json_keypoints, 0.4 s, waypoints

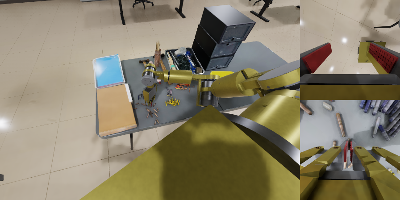R 485 -347 16, 1 0 -100, 32 -95 0, 6. L 411 437 251, -1 0 -100, 0 -100 0, 83. Base. Head -35 54. Camera 51 -38 824, 47 -34 -81, -58 -82 0
{"right": {"points": [483.6, -346.5, 135.7, 480.8, -334.2, 15.7, 489.2, -358.8, 15.8]}, "left": {"points": [412.1, 437.0, 371.4, 411.1, 385.5, 251.5, 411.1, 488.5, 251.4]}, "base": [0.0, 0.0, 0.000], "head": [-0.617, 0.949]}

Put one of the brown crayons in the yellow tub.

{"right": {"points": [482.6, -345.2, 147.0, 479.9, -336.2, 27.0, 486.3, -355.1, 27.1]}, "left": {"points": [412.1, 437.2, 371.5, 411.1, 385.6, 251.5, 411.0, 488.6, 251.4]}, "base": [-0.1, 0.0, 0.000], "head": [-0.615, 0.948]}
